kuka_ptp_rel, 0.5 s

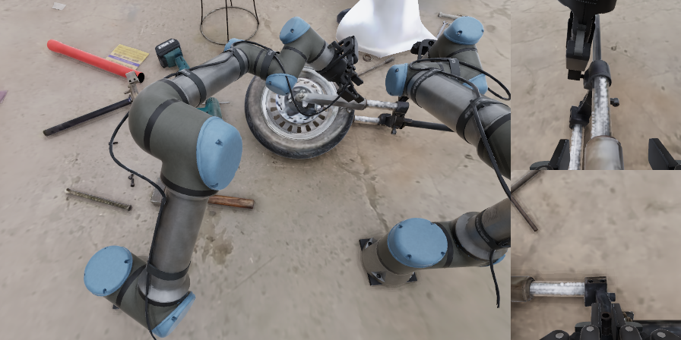R joints -92 -90 -119 -50 92 11, 492 -517 164, 22 0 -98, -22 -97 -5, 12. L joints -125 -130 -70 -46 46 58, 481 -351 223, -18 -75 -64, -97 23 1, 70. Camera -162 19 952, 47 -2 -88, -8 -100 -2

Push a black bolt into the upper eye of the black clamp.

R: PTP_REL {A1 0.09, A2 0.30, A3 -0.46, A4 0.21, A5 -0.02, A6 0.08}
R: GRIP(3.2)
L: GRIP(69.9)
